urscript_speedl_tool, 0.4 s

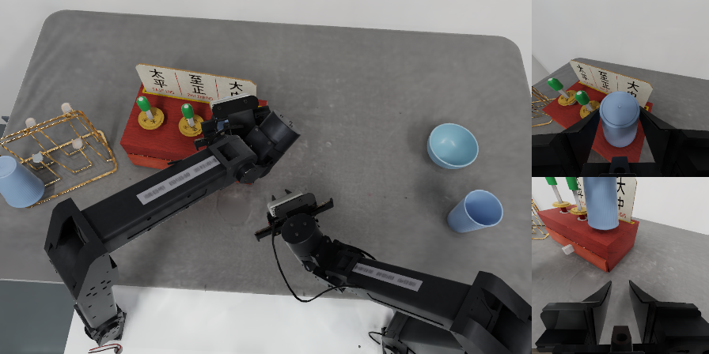R 53 784 276, -31 50 80, 92 -6 39, 30. L -56 668 415, -29 48 83, 95 1 32, 61. Camera 876, 2 92 38, 100 -2 0

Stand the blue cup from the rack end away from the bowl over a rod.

speedl(in_tool([0.000, 0.000, 0.000, 0.00, 0.00, 0.00]), a=5) # right
rq_move(168) # right
speedl(in_tool([-0.024, 0.000, 0.013, 0.00, 0.00, 0.00]), a=5) # left
rq_move(131) # left
